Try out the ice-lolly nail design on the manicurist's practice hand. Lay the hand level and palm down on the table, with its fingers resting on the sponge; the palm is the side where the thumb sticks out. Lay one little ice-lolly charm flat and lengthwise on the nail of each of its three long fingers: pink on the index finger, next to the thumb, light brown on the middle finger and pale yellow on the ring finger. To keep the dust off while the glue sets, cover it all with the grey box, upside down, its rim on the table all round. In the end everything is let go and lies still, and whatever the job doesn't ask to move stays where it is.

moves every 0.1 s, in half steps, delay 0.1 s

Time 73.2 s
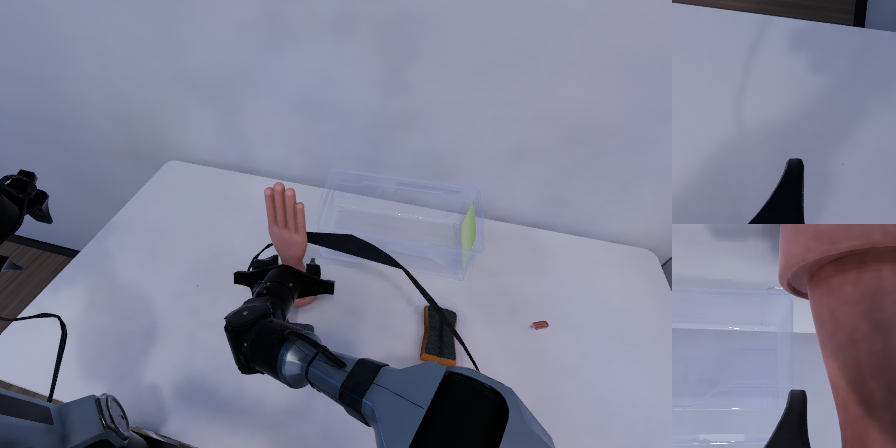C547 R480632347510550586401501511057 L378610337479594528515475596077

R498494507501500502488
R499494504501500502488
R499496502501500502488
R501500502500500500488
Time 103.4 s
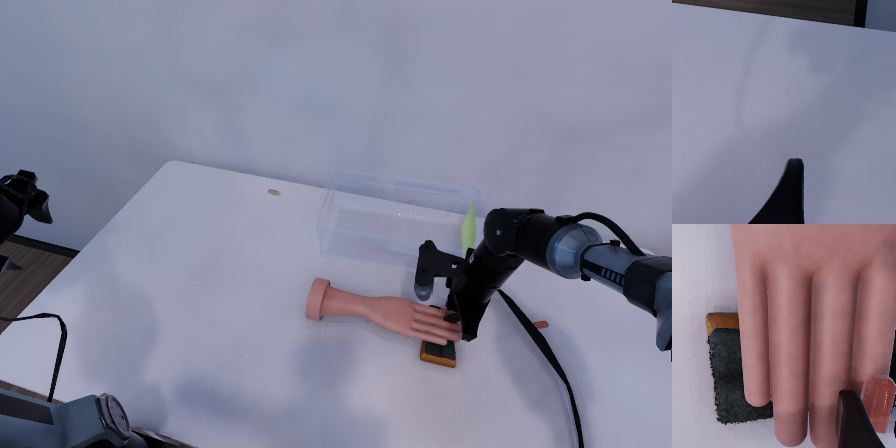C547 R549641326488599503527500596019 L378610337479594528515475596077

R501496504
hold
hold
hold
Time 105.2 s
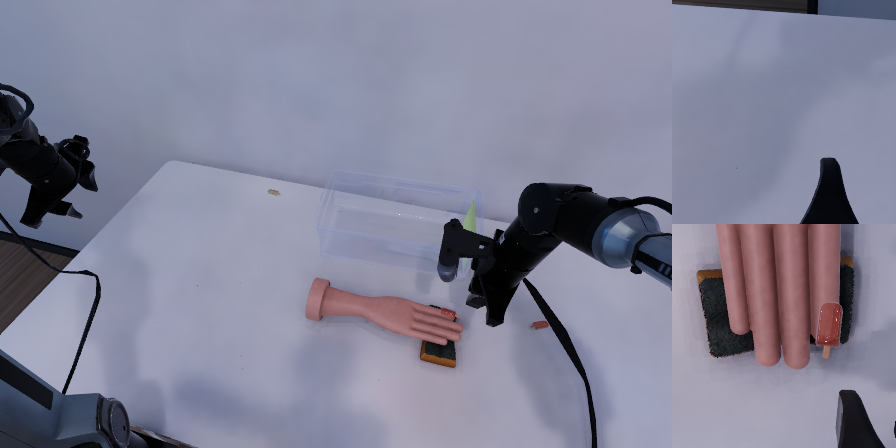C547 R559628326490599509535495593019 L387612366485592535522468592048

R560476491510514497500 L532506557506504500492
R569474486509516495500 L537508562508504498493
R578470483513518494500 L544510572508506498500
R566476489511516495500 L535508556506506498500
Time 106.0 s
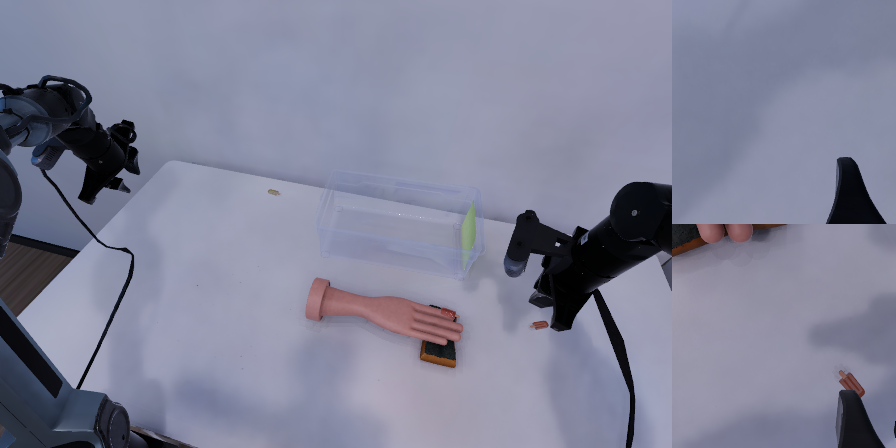C547 R580619321497598519552485584019 L399616385490591540526463589034

R560478476511516495500 L546510549506504498492
R564476471512518492500 L551510552505504496493
R575472463514520492500 L559514560507506496500
R559478472510516493500 L547512547506506498500
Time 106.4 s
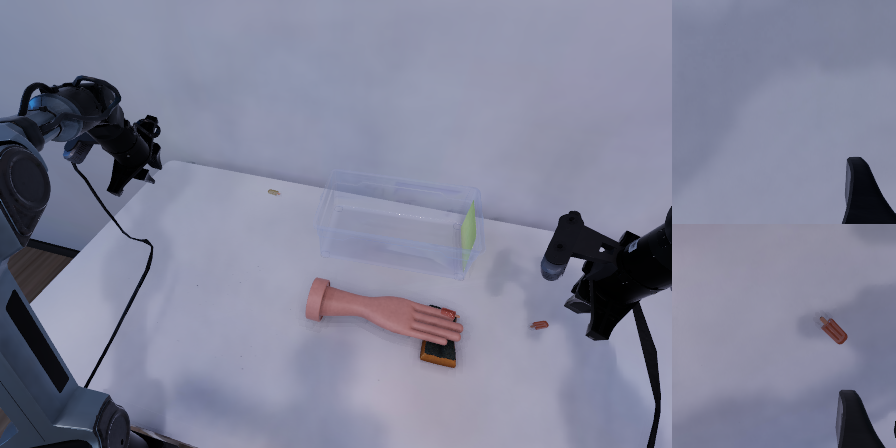C547 R590615316502597525559479578019 L407619393493590542527461588026

R554482471510514493500 L553512545508506498494
R555482467510514493500 L560514549507504496494
R561480459512518490500 L570516554507506496500
R544484472508512491500 L551510539506504498500
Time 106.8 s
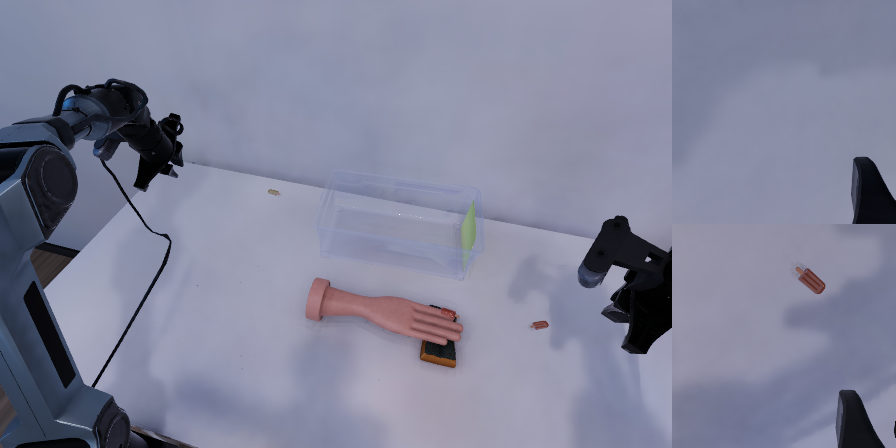C547 R599612311507596529566474571019 L416622400496589544529458586021

R532490480507508494500 L554512536506504498494
R525492484505506494500 L560514541507506496494
R525492480507508494500 L574518547507506496500
R519494486505504496500 L556512534505506496500
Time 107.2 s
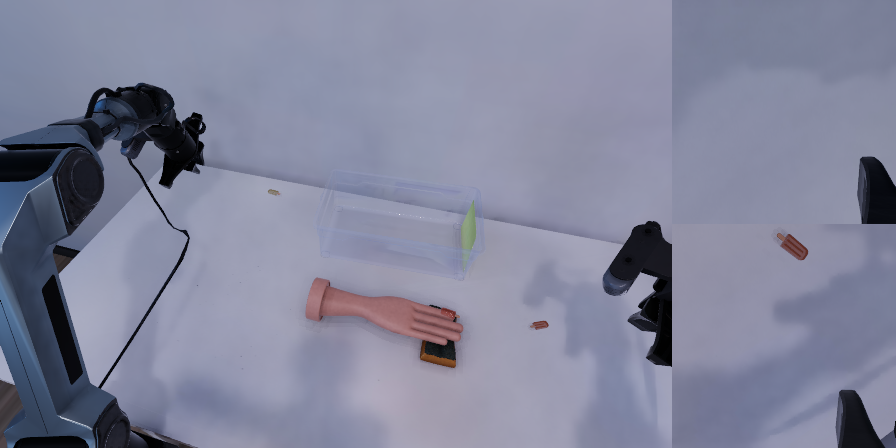C547 R603610307511595530568471567019 L425625405499589546531456585015

R512498492 L561512530507504496494
R508500498 L566514533507504496494
R504500499 L580518539507506494500
R504500499 L560512528505506496500
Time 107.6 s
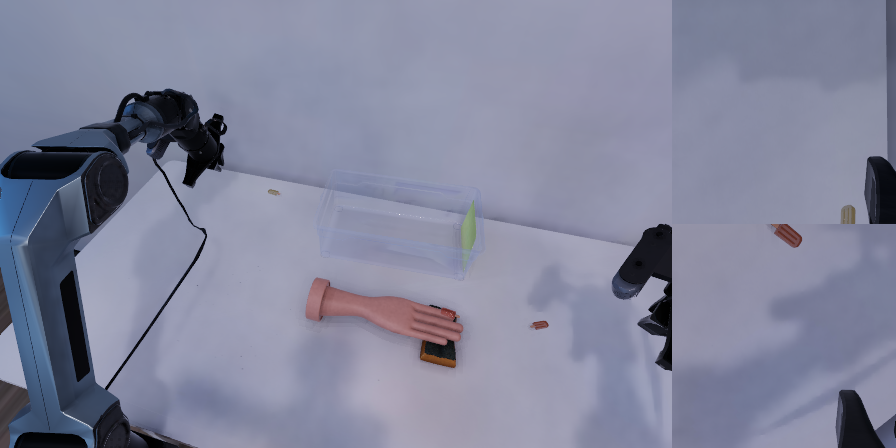C547 R604610307512594530569470566019 L435628410502588548531454583009

R504500499 L561514524505506496500
L568516526507504494500
L582520530507506494500
L564514521505504496500
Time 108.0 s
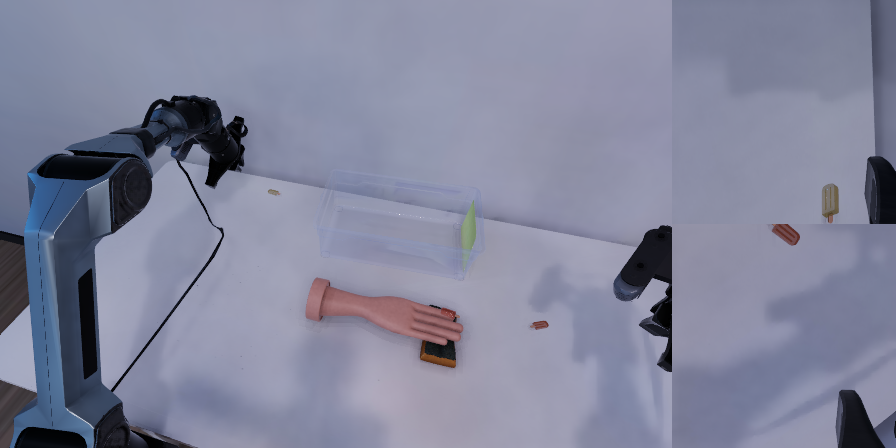C547 R605610306513594531568469566019 L445632414506587549532452582009

L561516517505504496495
L558518518505504496495
L560520518507504496500
L552516514505504496500
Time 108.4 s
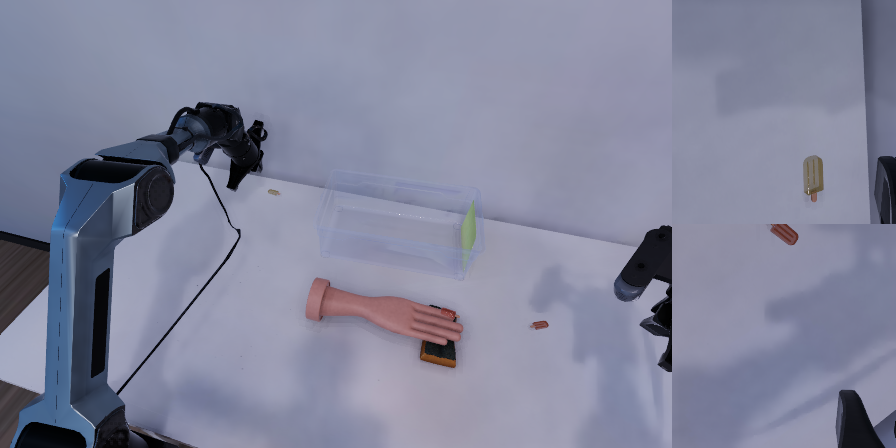C547 R605610306513594532568469566019 L453635416508587549533451581000

L541518511505504496500
L530518510
L524516510
L523516508
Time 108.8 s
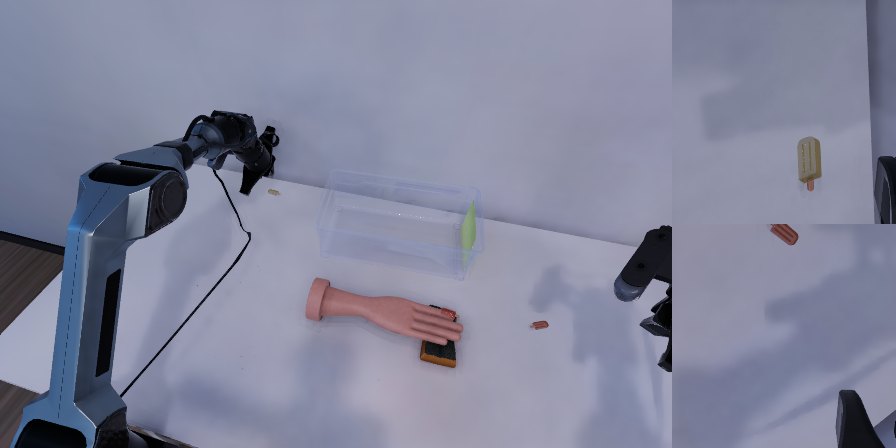C547 R605610306513594532568469566019 L459640417510586550533450580000

L521512506
L519506507
L514506506
L510508505
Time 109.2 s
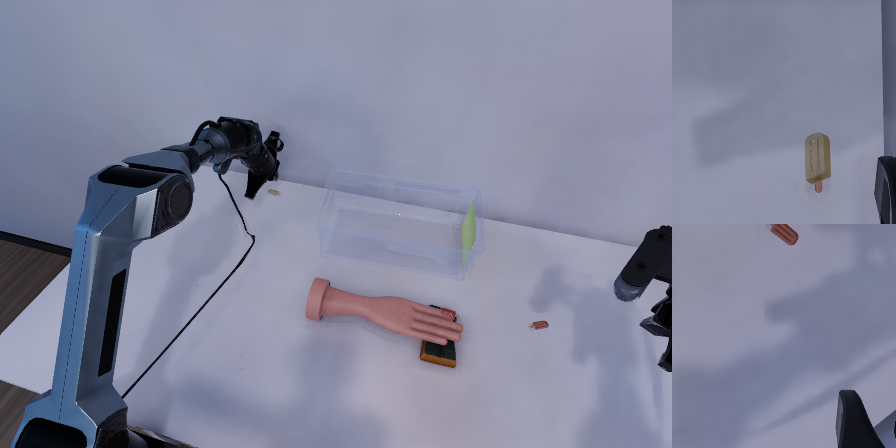C547 R605610306513594532568469566019 L460642417511586550533450580000

L508510506
L507508504
L506508500
L506504500
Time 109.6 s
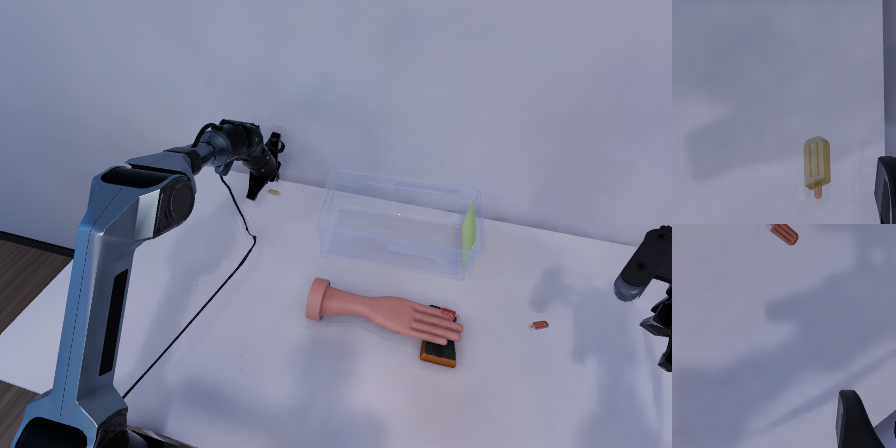C547 R605610306513594532568469566019 L461643417511586551533449579000

L506502500
L506502500
L506502500
L506502498
L506502498
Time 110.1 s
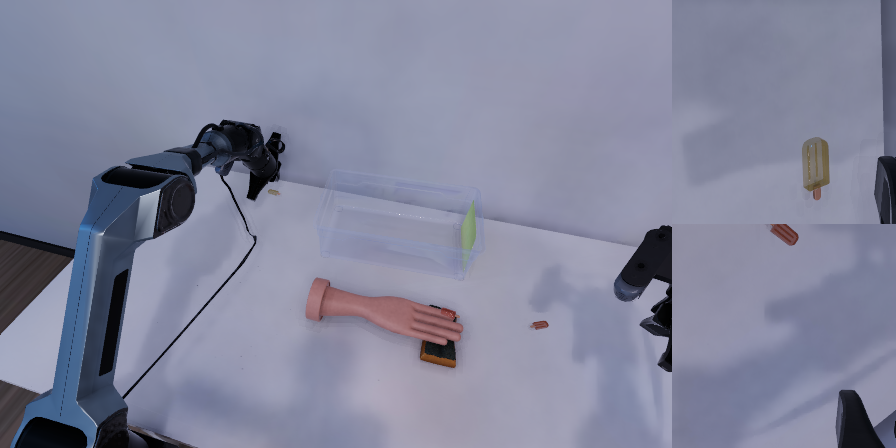C547 R605610306513594532568469566019 L461643418511585551533449579000

hold
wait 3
L498506501
L499510498
L498516499
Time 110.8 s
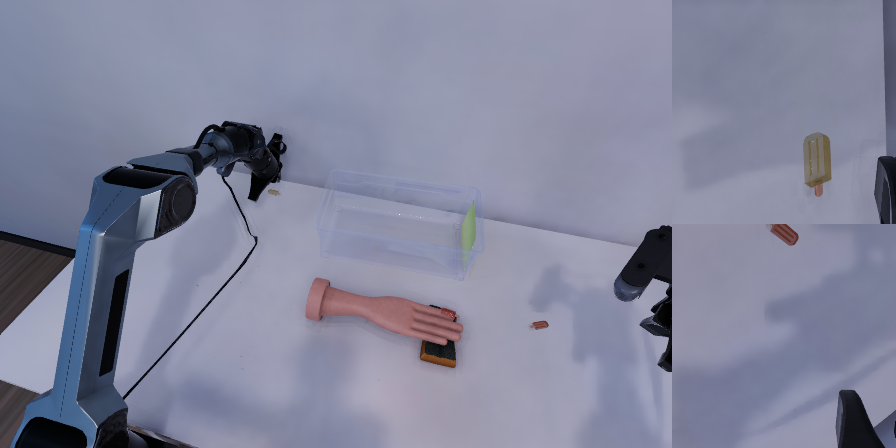C547 R605610306513594532568469566019 L462644417511585551534448579000

L498520499
L498518499
L498518499
L498518499
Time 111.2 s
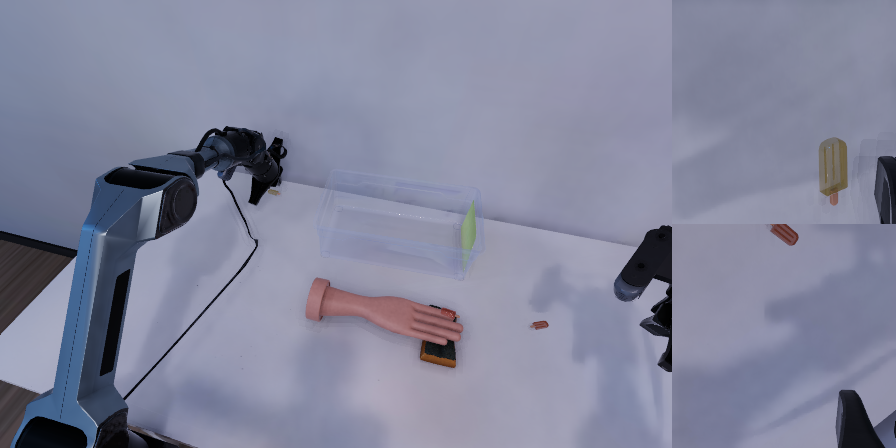C547 R605610306513594532568469566019 L462647417511585551534448579000

L498516501
L498516501
L496518501
L496514501
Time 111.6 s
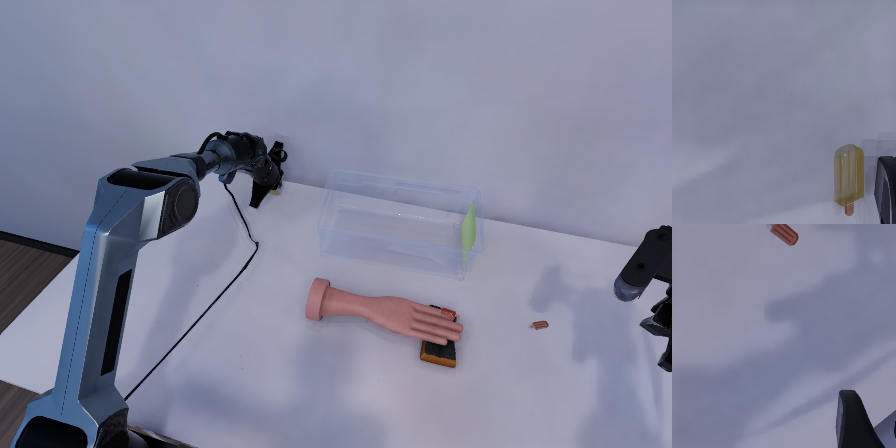C547 R605610306513594532568469566019 L462649417511585551534448579000

L496514501
L496516499
L500500500
L500500500
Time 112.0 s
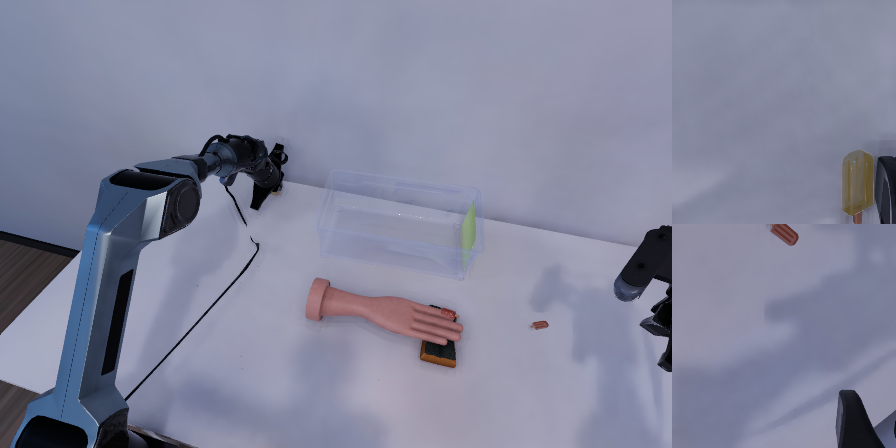C547 R605610306513594532568469566019 L462650417511585552534448578000

hold
hold
L499500496
L496496495
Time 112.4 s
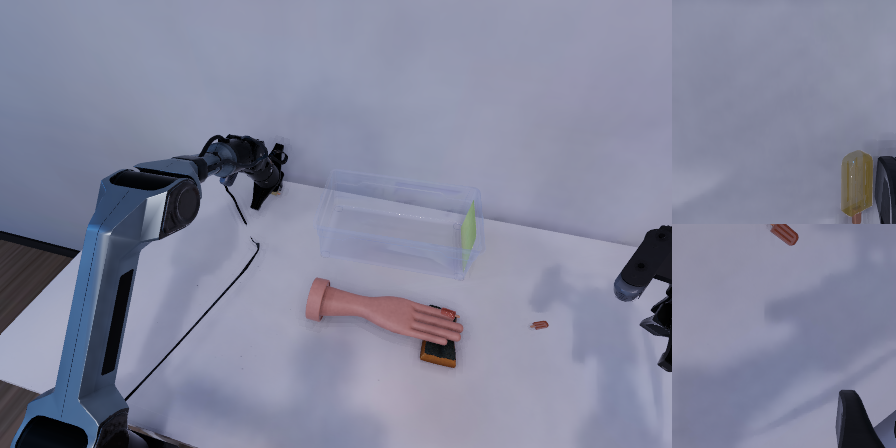C547 R605610306513594532568469566019 L462650417511585552533448578000

L491498484
L486498473
L483498465
L482498466
L480498466
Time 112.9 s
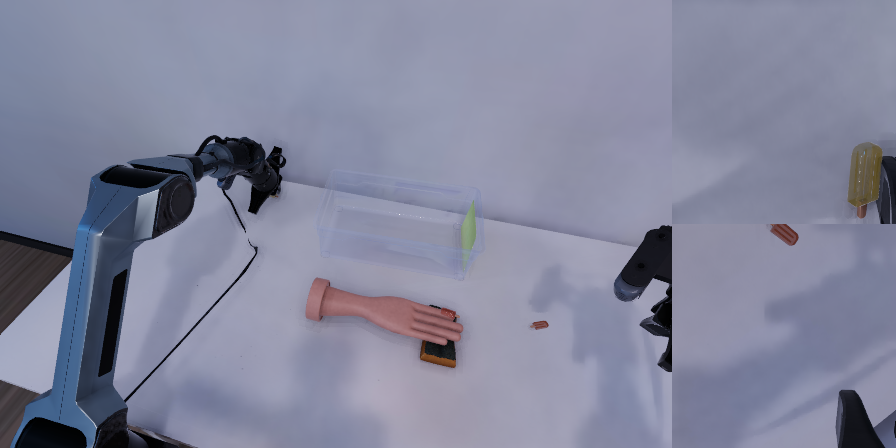C547 R605610306513594532568469566019 L461650413511585551533449579000

L480498468
L480498468
L480498466
L478498467
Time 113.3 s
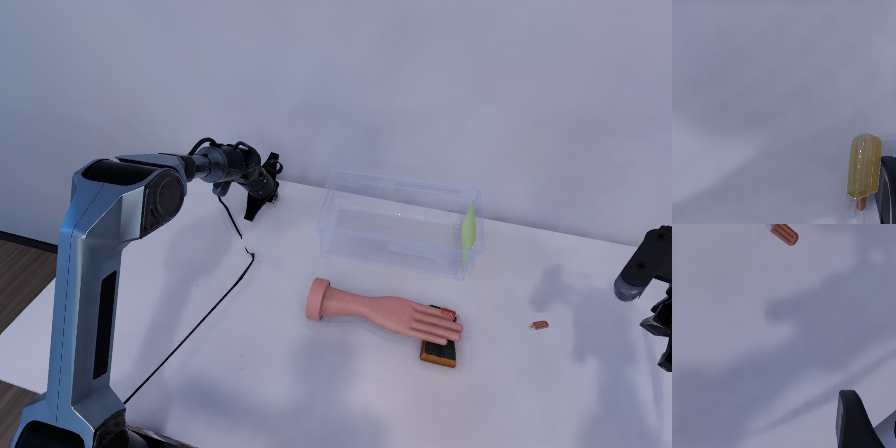C547 R605610306513594532568469566019 L460650407511585551534448579000

L476498469
L479498479
L482498480
L482498482
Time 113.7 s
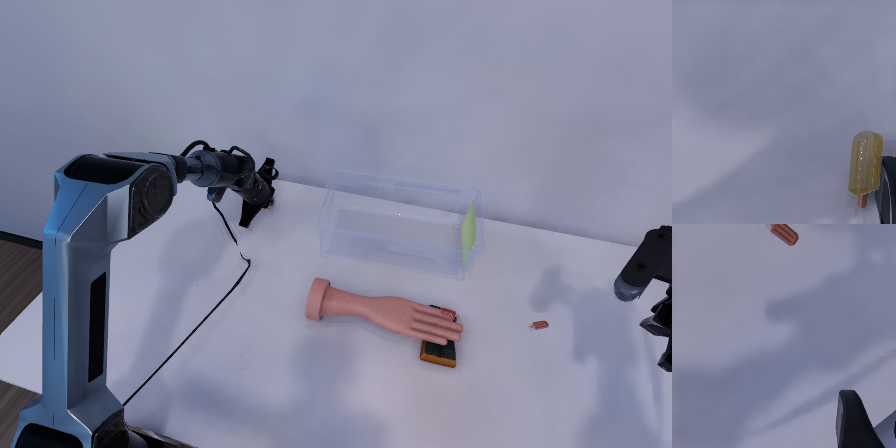C547 R605610306513594532568469566019 L458650403511585551534448579000

L482498480
L483498484
L485498484
L484498482
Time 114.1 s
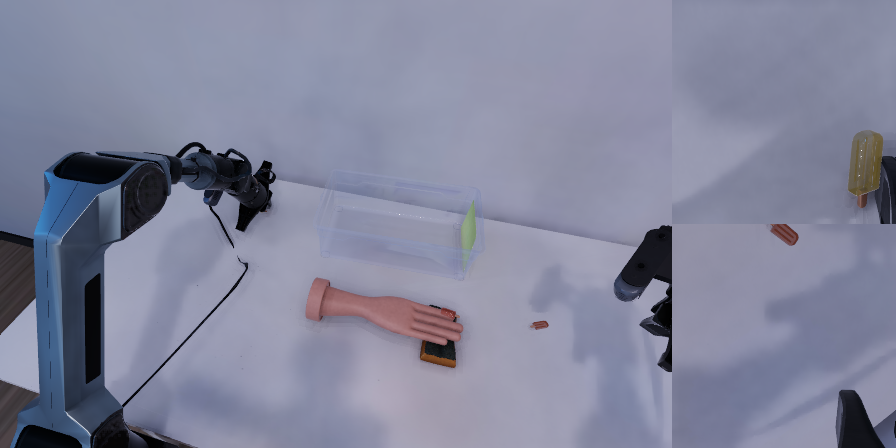C547 R605610306513594532568469566019 L457651401511585551534448578000

L485498484
L486498489
L488498495
L489498497
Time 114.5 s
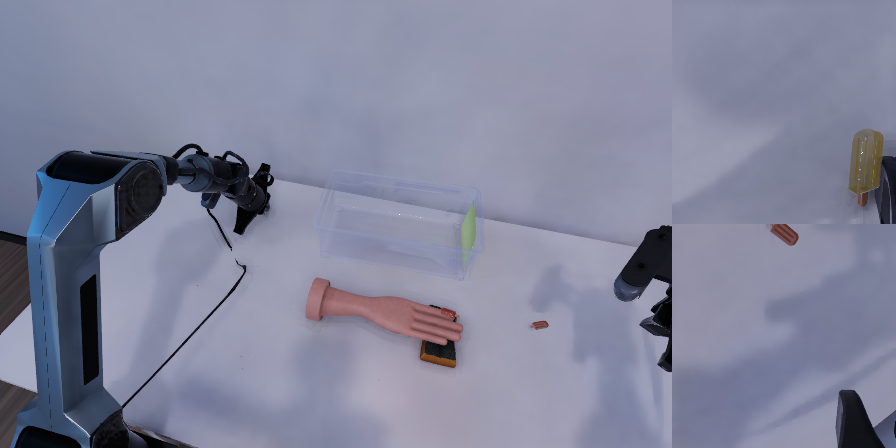C547 R605610306513594532568469566019 L456651399511585551534448578000

L489498497
L491498497
L494498500
hold
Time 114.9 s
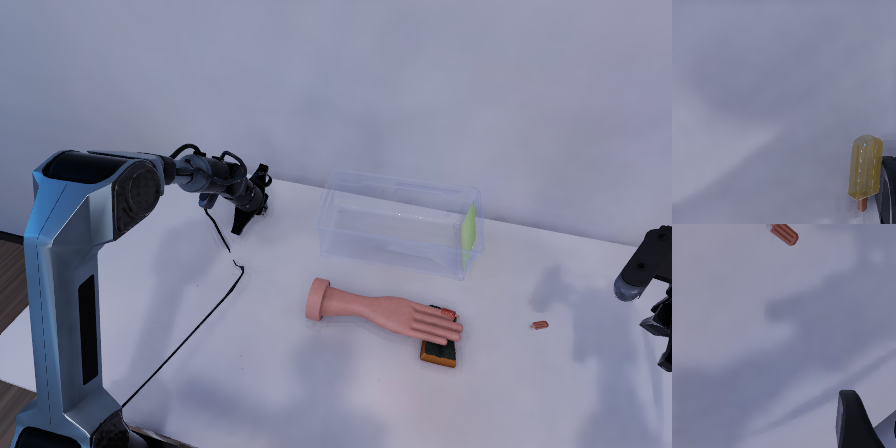C547 R605610306513594532568469566019 L455651398511585551535449579000

hold
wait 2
L502492501
L502486501
L507474504500502500508
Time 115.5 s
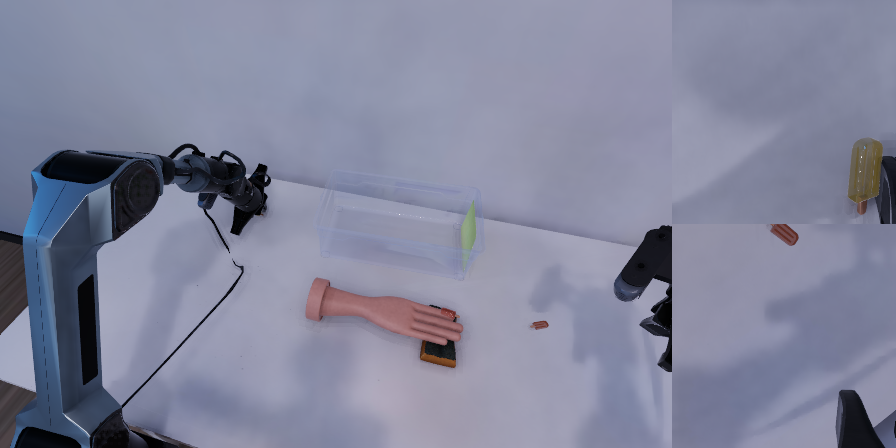C547 R605610306513594532568469566019 L455650398511585551534448579000

L509466503498502501508
L512462505491502505515
L512462507486502508512
L511468501477502515518
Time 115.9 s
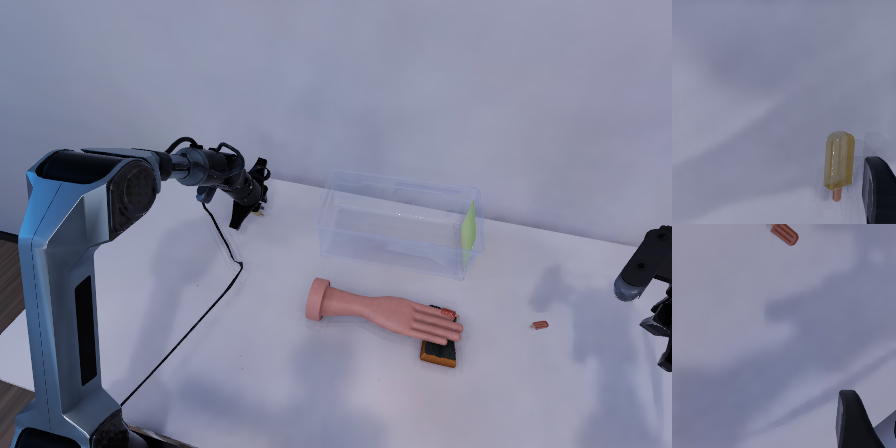C547 R605610306513594532568469566019 L455645400510587548535451580016

L510478493469502522512
L504486484464498527517
L495488476463496532512
L488490474465492531507
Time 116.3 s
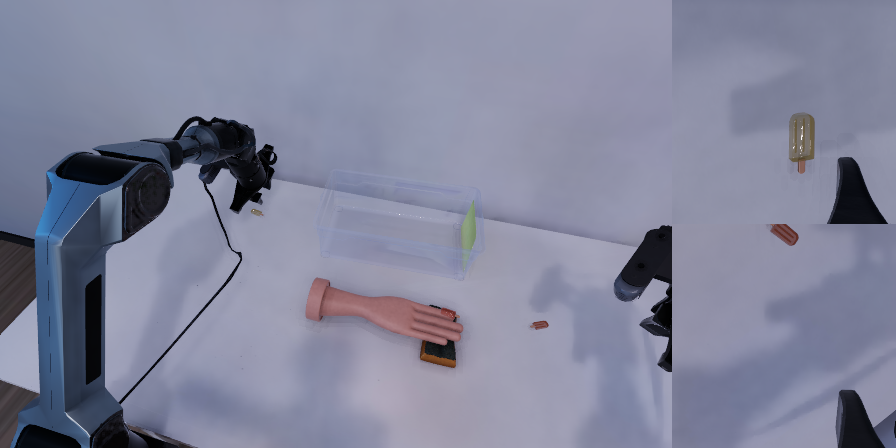C547 R605610306513594532568469566019 L456640400500594534539469586040

L484492473469490530500
L487506477476490524500
L490518482480492518500
L494524487485496513500
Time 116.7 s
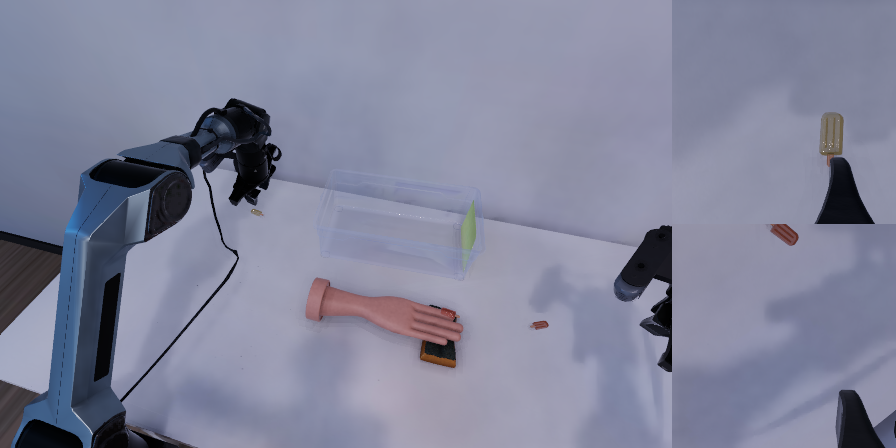C547 R605610306513594532568469566019 L454639397487597521539485591041

L497520490490498509500
L498518492492498507500
L499516496495498506500
L499516498495498506500
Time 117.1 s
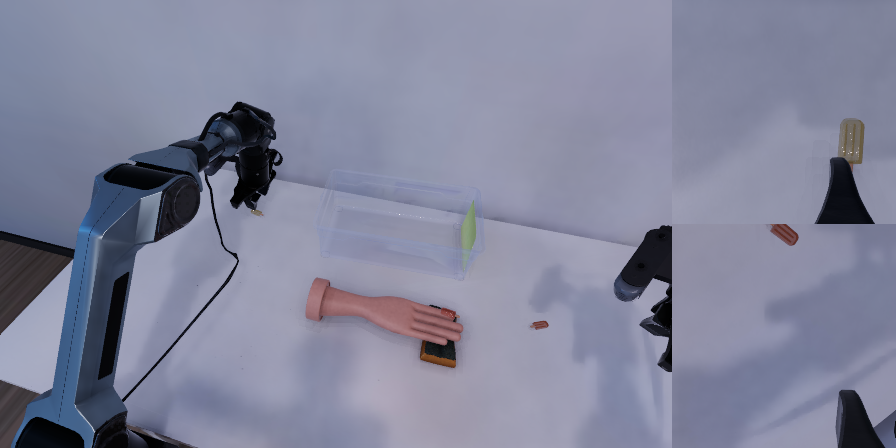C547 R605610306513594532568469566019 L453642396485597517538490592041

L499514496495498506500
L501508498
L499504496
L499502498
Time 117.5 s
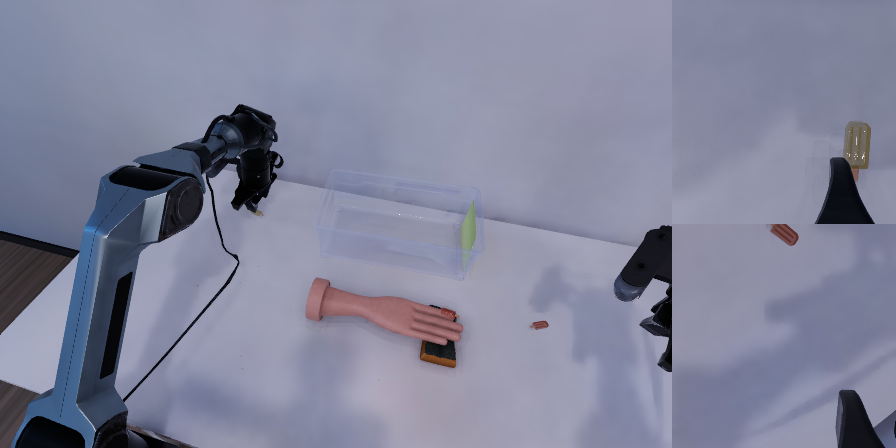C547 R605610306513594532568469566019 L453643396484597516538491592041

L501504496
L499504496
L501504498
L501502498
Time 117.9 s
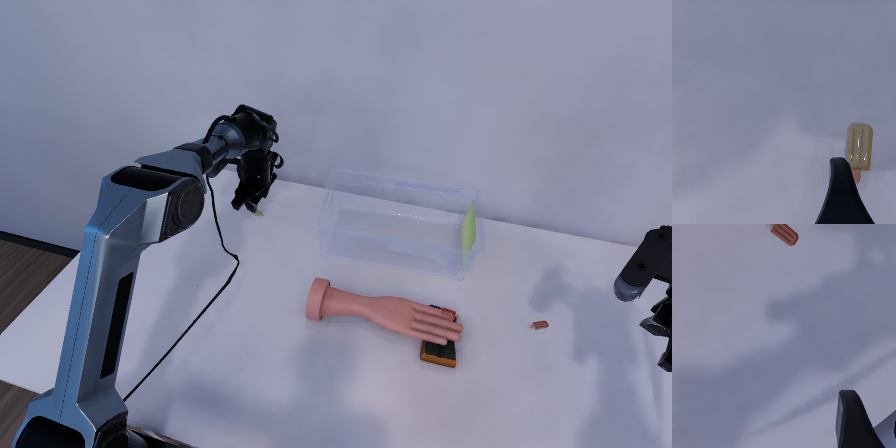C547 R605610306513594532568469566019 L453644396483597515537492592041

hold
hold
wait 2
L498504501500504500494
L494510500500508500494
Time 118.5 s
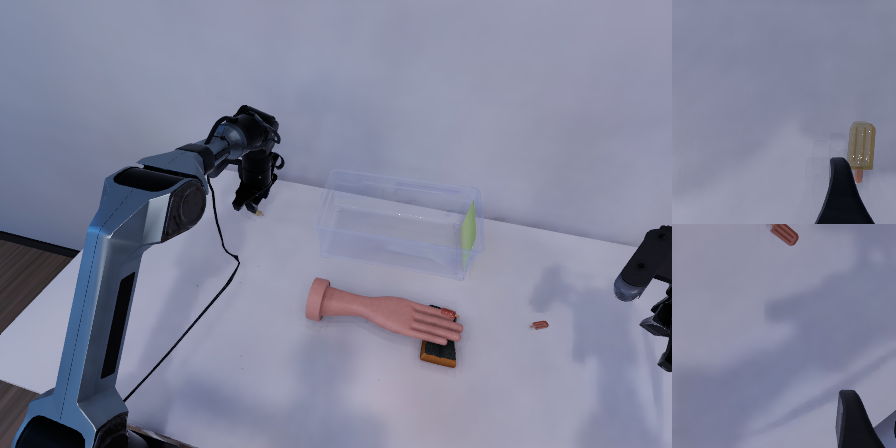C547 R605610306513594532568469566019 L453644396482597515537492592038

L494510500500508500500
L494512500502510499492
L493512504504512499494
L492510507504512499500
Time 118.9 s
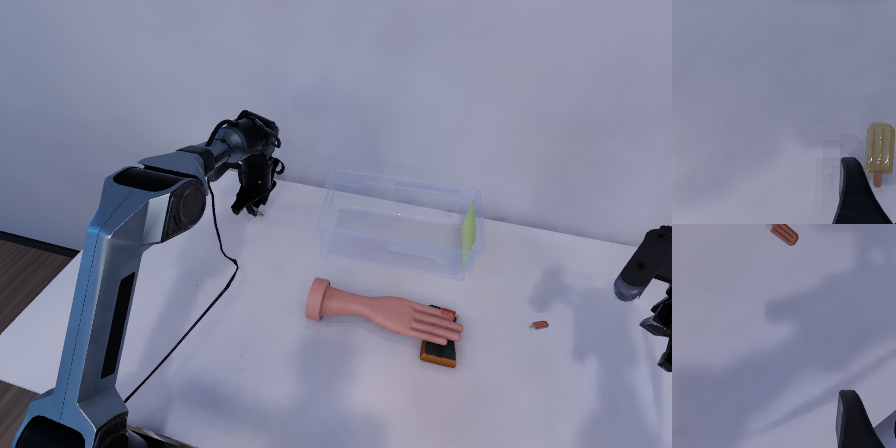C547 R605610306513594532568469566019 L453647394482597514541495591029

L492506509506510498500
L493504511506506498500
L492504509506504498500
L492506509
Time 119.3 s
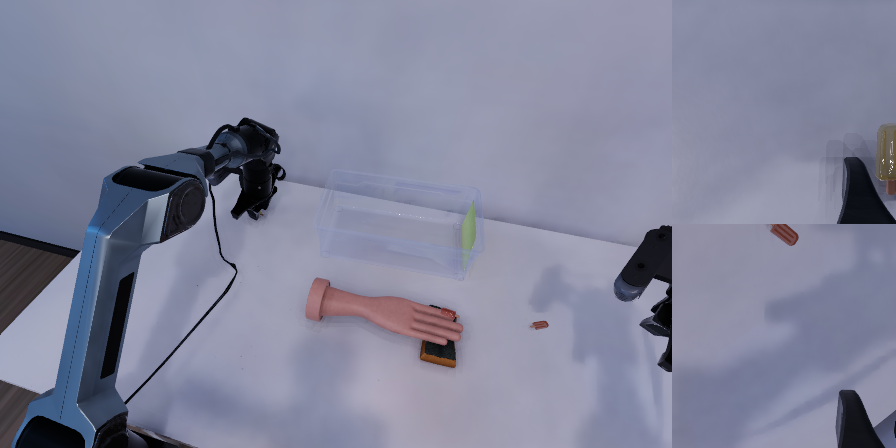C547 R605610306513594532568469566019 L453649394483597515545494589029

L492508509
L494506508
L492508509
L492514507
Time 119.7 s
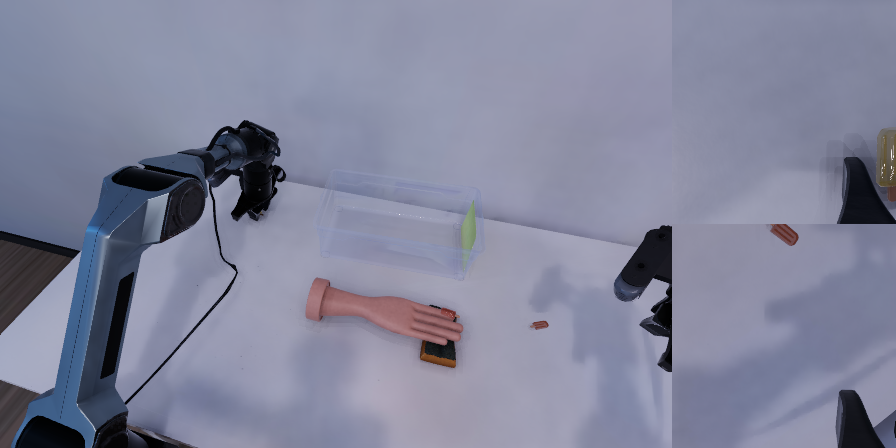C547 R605610306513594532568469566019 L453650394483597516545493589029

L493516506
L493518504
L500500500
hold
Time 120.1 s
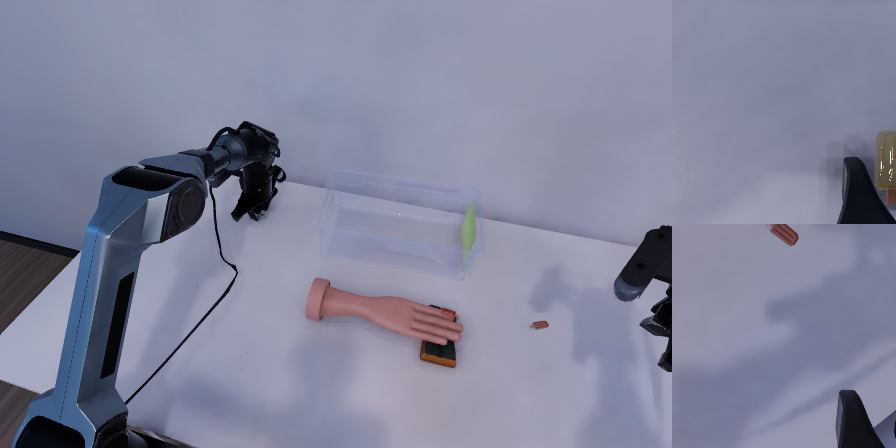C547 R605610306513594532568469566019 L453651395483597517546493589029

hold
L496502501
L490500503
L485498506
L487498506
L489498505
L491498505
L495498504500500500495
L497498503500500500495
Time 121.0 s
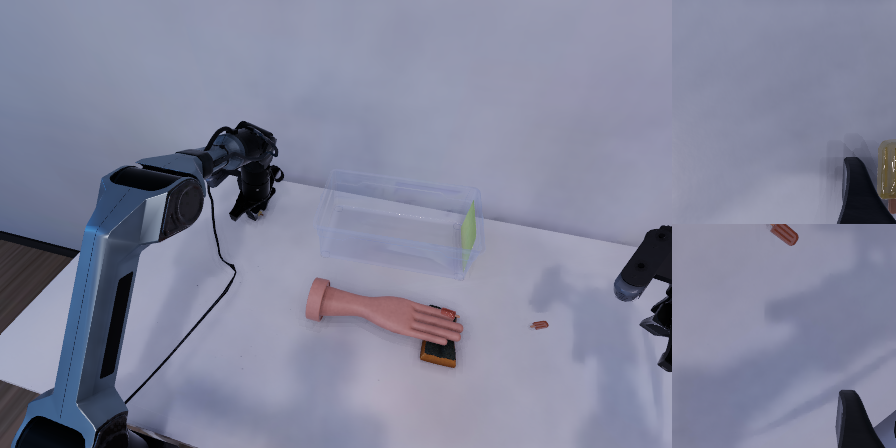C547 R605610306513594532568469566019 L452651395483597516545493589027

L499498502500500500495
L501498502500500500495
L501500502500500500495
L500502500500500500495
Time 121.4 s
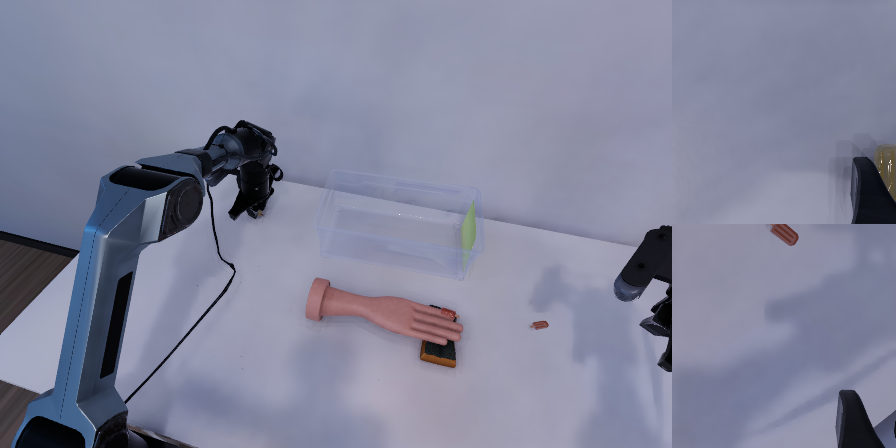C547 R605610306513594532568469566019 L451650396483597517545492589020

L500502500500500500495
L500502500498500501495
L499502498498500501495
L499502498500500500495
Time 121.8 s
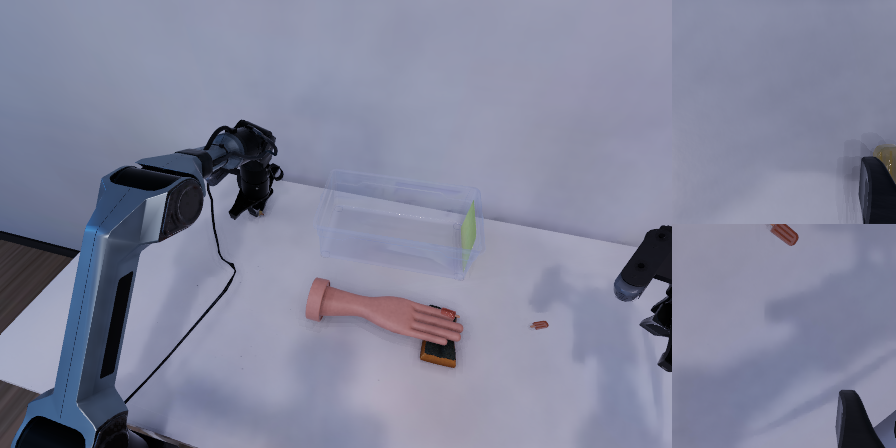C547 R605610306513594532568469566019 L452650396484597517545492589013

hold
hold
L499502496
L499502496498500501508
hold
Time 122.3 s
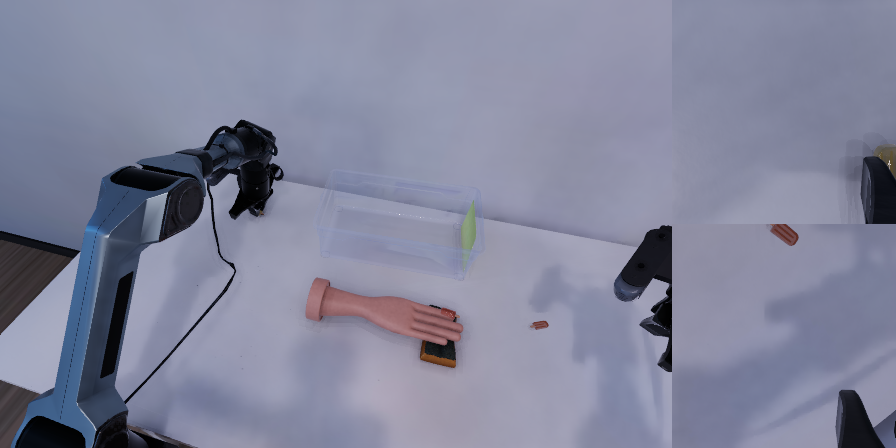C547 R605610306513594532568469566019 L452650396483597517546492589012

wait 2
L501494498
L501488498
L505472496
L508456498500504500500
L523438500502512499500
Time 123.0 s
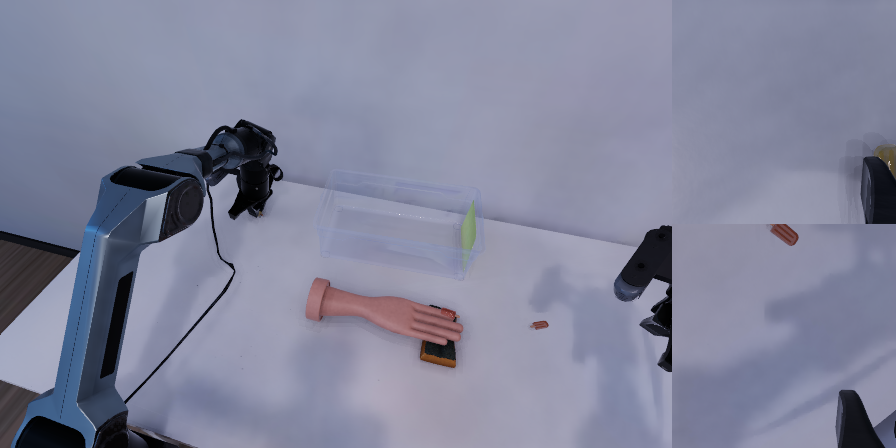C547 R605610306513594532568469566019 L451649395482597515545495589012

L536426502505520496500
L560424499507532496500
L577426494507540496500
L586430489507546496500
